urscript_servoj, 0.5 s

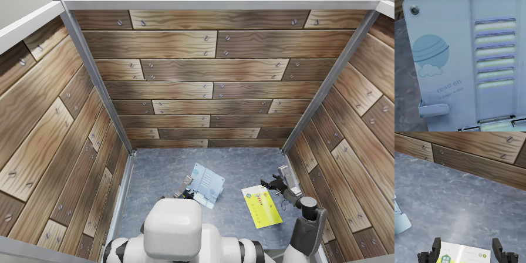R joints -24 41 59 -118 12 54 71, 365 -435 267, 77 28 -57, 37 -93 3, 70. L joints 6 12 32 -116 -2 60 -8, 384 -4 29, 55 -43 -72, -62 -79 0, 22. Camera -86 -48 1173, 66 0 -75, 1 -100 0
servoj([-0.4200, 0.7141, 1.0316, -2.0606, 0.2124, 0.9490, 1.2320]) # right
rq_move(0) # right
servoj([0.0971, 0.2126, 0.5527, -2.0226, -0.0434, 1.0398, -0.1352]) # left
rq_move(174) # left

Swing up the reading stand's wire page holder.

servoj([0.0463, 0.1803, 0.5681, -1.9599, -0.0384, 1.0837, -0.1332]) # left
rq_move(176) # left
